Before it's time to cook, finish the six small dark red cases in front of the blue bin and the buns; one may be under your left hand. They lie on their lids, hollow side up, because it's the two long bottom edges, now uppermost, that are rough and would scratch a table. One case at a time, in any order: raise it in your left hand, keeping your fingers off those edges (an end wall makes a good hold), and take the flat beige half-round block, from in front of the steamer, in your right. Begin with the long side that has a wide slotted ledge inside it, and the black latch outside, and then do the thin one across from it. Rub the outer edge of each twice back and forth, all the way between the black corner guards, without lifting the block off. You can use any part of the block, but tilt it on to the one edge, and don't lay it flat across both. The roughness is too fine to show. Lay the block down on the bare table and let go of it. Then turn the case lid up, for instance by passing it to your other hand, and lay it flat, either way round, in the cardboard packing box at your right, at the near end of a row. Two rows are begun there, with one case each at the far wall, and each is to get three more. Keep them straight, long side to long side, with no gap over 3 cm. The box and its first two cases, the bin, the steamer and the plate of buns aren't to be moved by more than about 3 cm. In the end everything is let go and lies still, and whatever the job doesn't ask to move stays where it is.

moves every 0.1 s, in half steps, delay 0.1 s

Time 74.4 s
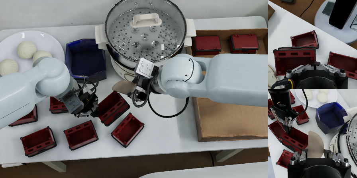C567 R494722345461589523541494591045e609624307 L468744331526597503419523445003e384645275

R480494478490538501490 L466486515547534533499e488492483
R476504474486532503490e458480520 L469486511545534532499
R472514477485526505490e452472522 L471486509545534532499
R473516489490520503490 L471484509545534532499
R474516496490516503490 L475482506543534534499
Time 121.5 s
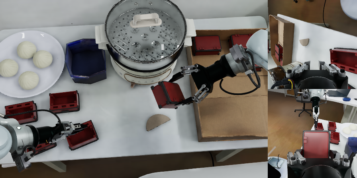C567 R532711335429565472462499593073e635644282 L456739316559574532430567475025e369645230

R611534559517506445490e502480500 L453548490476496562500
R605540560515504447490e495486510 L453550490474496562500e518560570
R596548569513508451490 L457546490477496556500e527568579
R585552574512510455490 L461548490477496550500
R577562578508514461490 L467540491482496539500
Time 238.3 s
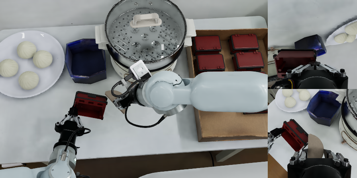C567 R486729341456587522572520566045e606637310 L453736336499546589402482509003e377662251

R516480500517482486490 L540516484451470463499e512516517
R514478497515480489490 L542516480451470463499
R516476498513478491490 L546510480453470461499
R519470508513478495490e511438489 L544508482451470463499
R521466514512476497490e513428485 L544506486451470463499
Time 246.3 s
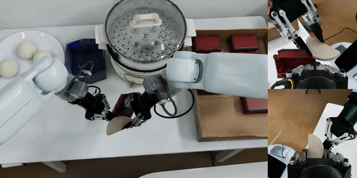C567 R487728315444576468456505590045e607628309 L486740322559578478459505409003e389671269

R518506526
R524506544
R530508561 L496502498
R530506563 L496502496
R532506565e502514500 L498502496
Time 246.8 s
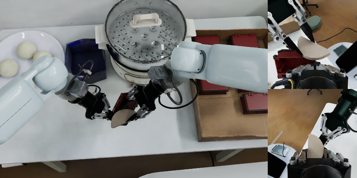C567 R492728324444575466454506589045e606629310 L486739323559578478459505409003e389671269

R530506565e502518500 L500502496
R527504559
R525504553
R519504538
R513504529
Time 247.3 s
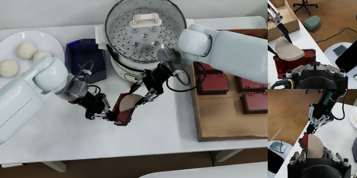C567 R497728335444576466454506589045e606630310 L486739323559578478459505409003e389671269

R517488514
R525472508
R559466493502502498490
R585468476504500496490
R605504474505500492490
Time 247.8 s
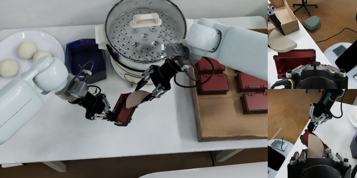C567 R507724335446577467454506589045e611629306 L486739322559577478459505409003e389671269

R609532474505498490490e570512444
R576580479505498490490e537538471
R538610485505500490490
R511630487503498490490
R499632490503496490490
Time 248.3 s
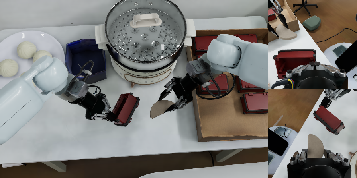C567 R522740333452583472454504589045e619633300 L486739322559577478459505409003e389671269

R493626489501496490490
R493618489501496490490e462570521
R493592491501498494490e473562511
R491568491
R492544495
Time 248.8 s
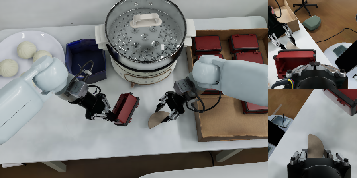C567 R521769332459587473453505588045e610646306 L486739323559577478459505409003e389671269

R494534497
R496518496
R500508496
R500502496
R500502496
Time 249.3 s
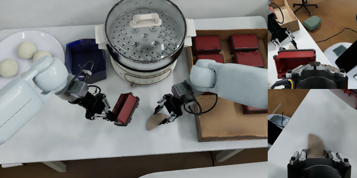C567 R521772332458587473453505588045e608649306 L486739323559578478459505409003e389671269

R500502496
R500502496
R500502496
R500502496
R500502496
hold
R500502498500498500519
R500502498500498500519
R504480498500500500517 L500494500510500497499
R508454503500500500505 L502488502521500492499e473480471
R503410506499502508500 L508472499538498483499e454476437
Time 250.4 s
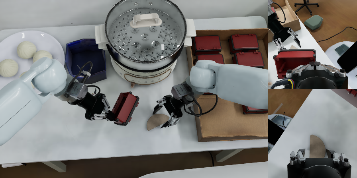C567 R522770330459587472452506587062e611648305 L486739324561577484460513409003e386669264

R499380508497504516500 L510464497552498477499
R489358507493506533528 L511458489559498473499
R478352504490508545528e568494442 L515458485561496472499
R474356500487510553519e562516442 L515456485563496472499
R467360493482510561505 L516458481561498472499
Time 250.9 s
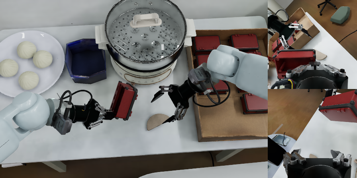C567 R517739329438571467453500588087e621643298 L488730326576561523472562427003e376664245

R469368489480510560500 L516458483561498472499
R469370493480512560500 L513462485561496472499
R455376488482510559500 L513466485561496472499
R445384483483508557500e506552476 L511470489559496473499e515546473
R432426476488504537500e495552489 L509472495555494475499e524560482
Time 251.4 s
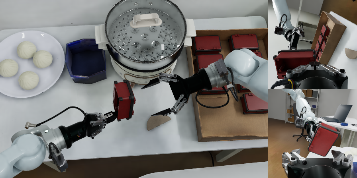C567 R506704326409521465463492592089e627648290 L491718324585517550495597477003e373664232

R426468475492504519500 L506470501553494475499
R438488476497500510500 L504482500540496482499
R454496482 L502492502525496486499
R475498492 L500496504513498493499
R486496495e496516498
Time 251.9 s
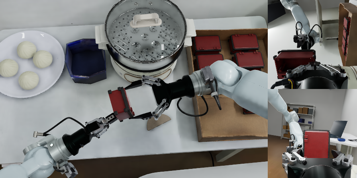C567 R491697321406507466466492594089e625657290 L493712324583482553512598514003e379676231

R496496500500500500460e501516494
R498494500500500500460 L502496500
R498496500502500500460 L502496500
R500498498502498500460 L500496502
R500498498502498500460
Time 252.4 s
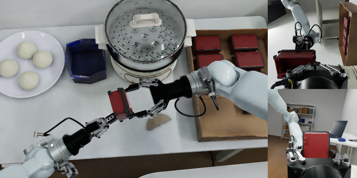C567 R491697321406507466466492594073e625658290 L492712324583482553512598515003e379677231

R500498498500498500460
hold
hold
L500498502500498500524
L500498500500498500524
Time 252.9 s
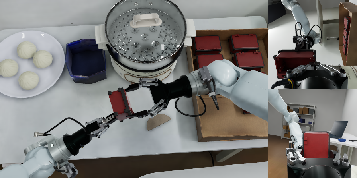C567 R491697320407507465465492593073e624658290 L492712324582482554512598515006e379676230

L485504493500500500519
R500498504 L467512487498500502505
R517496510 L441518482
R537494514 L426518477
R573504531505504486490e531484469 L418522476
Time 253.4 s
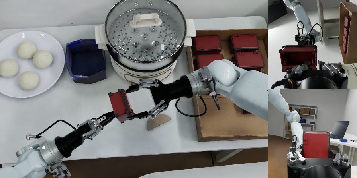C567 R492697320407507464464492593073e625657289 L485712322582481553513598515025e377672228

R596512543509504473490e542470462 L420522476
R616520553514506459490 L437518482
R623530558519506448490 L453516486
R625528560521504444490 L477512490
R621530556520502442490 L490510495
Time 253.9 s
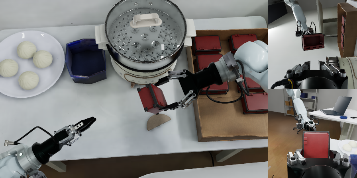C567 R517705329415541468463496593073e633649283 L469714318582482554512598515025e373665225

R620532553520504442490 L500506496
R620530553520504442490e511472487 L500506496
R616538545517504443490e509480489 L500506496
R609542540517506447490 L500506496
R606556524513510451490 L500504498
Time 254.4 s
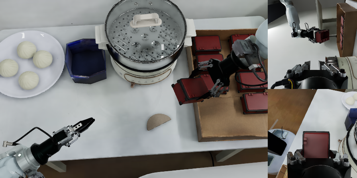C567 R550720342453586481466502594073e636640279 L469715317582482554512598515025e373665225

R605566514510514457490
R597582499505520464490
R590592486503524470490
R571598469500524482490
R558596459497526490490
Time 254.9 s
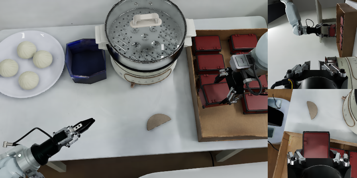C567 R570738344477597492482504598073e639639276 L469715317582482554512598514025e373665225

R542574462496520496490
R527552468496514500490
R514526483498508500490
R509510491
hold
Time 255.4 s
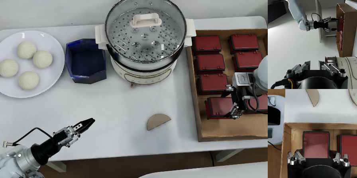C567 R577752338479598493495506600073e640642272 L469715317582482554512598514025e373665225

hold
hold
R502506518501500490490 L498500500500500500540
R500512538502500482490 L498500500500500500540
R488532547502498482490 L500500500500500500540
R488552545502498484490 L500500498500502498535
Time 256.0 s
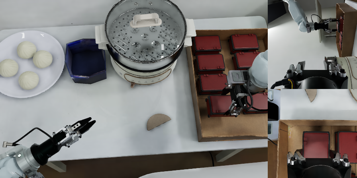C567 R578755344489599494496506600073e638643276 L469715317582483554511598514066e373665225

R492556523501498492490 L500498498500502498524
R493550505 L502500502500500500513
R500542496 L502498502
R500536496 L502496500
R498522498
